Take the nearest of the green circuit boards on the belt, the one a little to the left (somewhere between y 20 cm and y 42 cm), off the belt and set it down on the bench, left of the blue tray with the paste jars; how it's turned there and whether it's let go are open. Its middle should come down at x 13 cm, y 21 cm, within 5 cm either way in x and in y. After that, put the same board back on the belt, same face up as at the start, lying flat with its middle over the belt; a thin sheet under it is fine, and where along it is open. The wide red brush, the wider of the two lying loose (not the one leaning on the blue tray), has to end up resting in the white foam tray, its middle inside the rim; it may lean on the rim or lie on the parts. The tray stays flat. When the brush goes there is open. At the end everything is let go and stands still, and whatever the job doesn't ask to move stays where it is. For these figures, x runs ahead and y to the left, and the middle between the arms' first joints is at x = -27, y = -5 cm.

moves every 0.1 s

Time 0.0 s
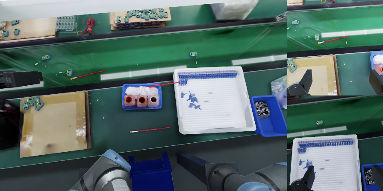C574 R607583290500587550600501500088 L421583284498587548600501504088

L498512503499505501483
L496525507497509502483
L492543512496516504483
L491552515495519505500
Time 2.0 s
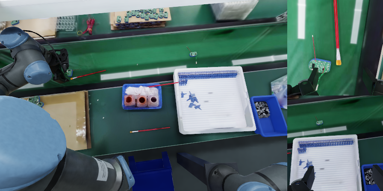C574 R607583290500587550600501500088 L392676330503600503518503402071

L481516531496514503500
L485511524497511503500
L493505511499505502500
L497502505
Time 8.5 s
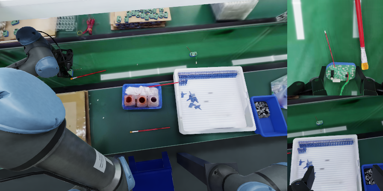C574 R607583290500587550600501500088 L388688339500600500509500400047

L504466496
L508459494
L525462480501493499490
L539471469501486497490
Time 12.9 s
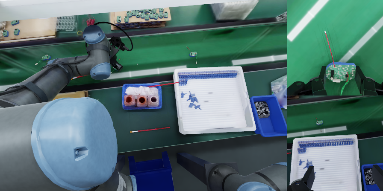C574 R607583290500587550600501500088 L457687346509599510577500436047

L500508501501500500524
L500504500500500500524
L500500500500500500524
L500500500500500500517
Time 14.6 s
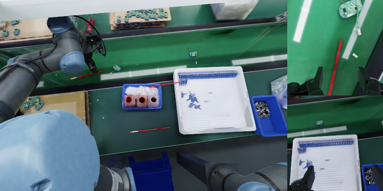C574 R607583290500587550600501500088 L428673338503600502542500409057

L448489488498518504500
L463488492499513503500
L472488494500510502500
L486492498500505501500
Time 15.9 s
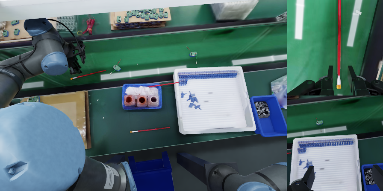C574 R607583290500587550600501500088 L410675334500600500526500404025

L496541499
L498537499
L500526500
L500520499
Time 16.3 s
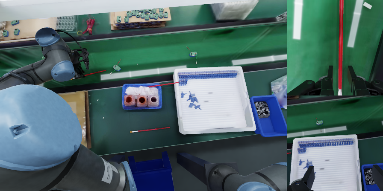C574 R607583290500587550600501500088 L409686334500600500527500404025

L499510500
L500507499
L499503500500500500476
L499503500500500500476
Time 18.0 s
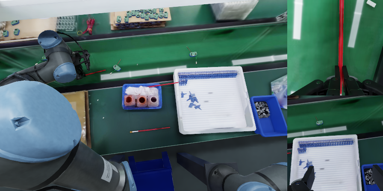C574 R607583290500587550600501500088 L409689334500600500527500404006

L500501499500500499495
L500501499499500499495
hold
hold
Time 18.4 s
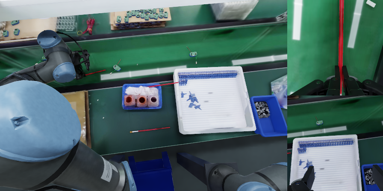C574 R607583290500587550600501500088 L409689334500600500527500404006

hold
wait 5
L500491499
L500482499
L508469496
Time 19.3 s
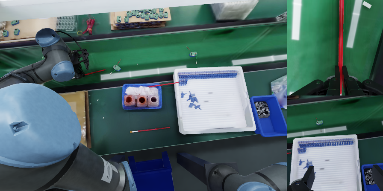C574 R607583290500587550600501500088 L409686334501600499527499404006

L516464494
L535465487
L548470481
L561474475501501501495
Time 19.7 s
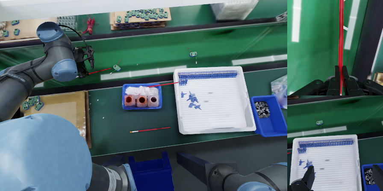C574 R607583290500587550600501500088 L422674329501600499527499404006

L565476473501502501495
L567478472501503500495
L567479472500504500495
L567478472500504500495
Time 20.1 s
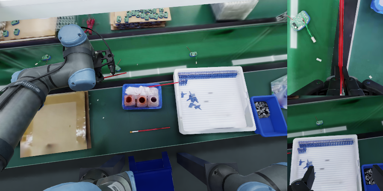C574 R607583290500587550600501500088 L446667319500600500523500403006

L568479472500505500495
L567479473500504500495
L568480473500504500495
L570482476500504500495
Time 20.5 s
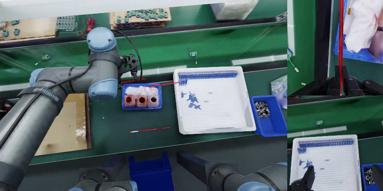C574 R607583290500587550600501500088 L467661310500600499518499402006

L571484479501504500495
L573487484501504500495
L574489486500504500495
L575493491500505500495
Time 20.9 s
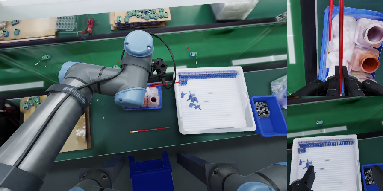C574 R607583290500587550600501500088 L497656303500600500512500401006

L575496494500505500495
L575500499500504500495
L575503501500504500495
L575506504500504500495
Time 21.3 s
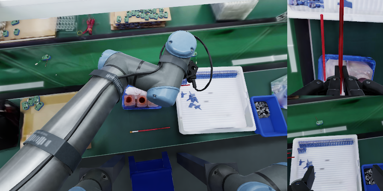C574 R607583290500587550600501500088 L524656303500600500507500400006

L575507506500504500495
L575507508500504500495
L575508508500504500495
L575508507500503500495
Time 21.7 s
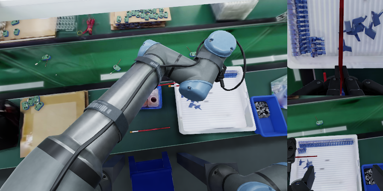C574 R607583290500587550600501500088 L551659306500600500502500400006

L575508507
L573512507
L570516507
L554529505
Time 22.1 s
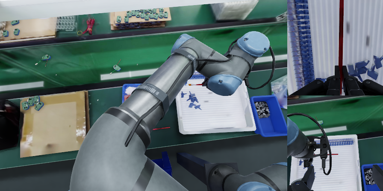C574 R607583290500587550600501500088 L577664308500600500501500400006

L540538503
L518541501
L509537501
L500527500
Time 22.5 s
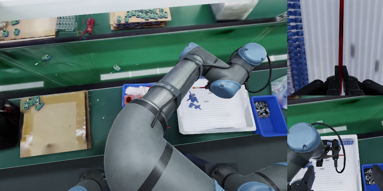C574 R607583290500587550600501500088 L584677309500600500501500400006

L500520500
L500509500
L500504500
hold
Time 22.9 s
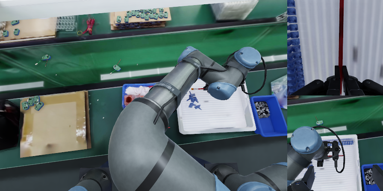C574 R607583290500587550600501500088 L584681309500600500501500400006

hold
hold
L501499501500501500531
L501499501500501500531
L500488500500501500531
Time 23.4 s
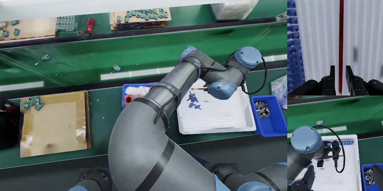C574 R607583290500587550600501500088 L584681309500600500500500400026

L500477499500500500517
L494461500
L489453501
L480461501
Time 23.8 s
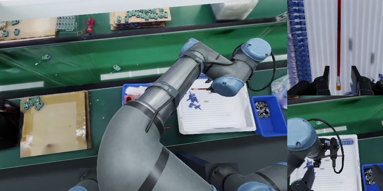C574 R607583290500587550600501500088 L582668309500600500501500400036

L477473500
L484488500
L493493500
hold
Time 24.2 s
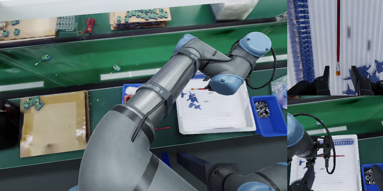C574 R607583290500587550600501500088 L577664309500600500501500400036

hold
hold
hold
hold
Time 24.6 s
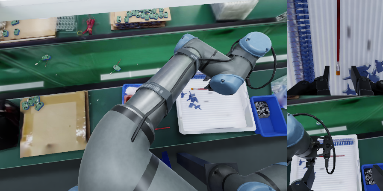C574 R607583290500587550600501500088 L577664309500600500501500400036

hold
hold
hold
hold
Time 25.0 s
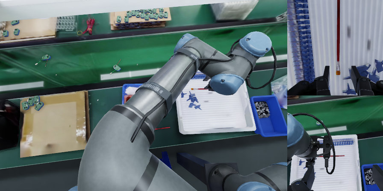C574 R607583290500587550600501500088 L577664309500600500500500400036

hold
hold
hold
hold
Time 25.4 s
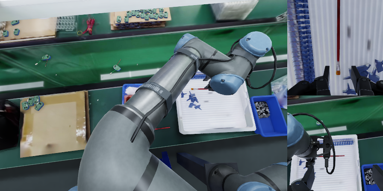C574 R607583290500587550600501500088 L577664309500600500500500400036

done
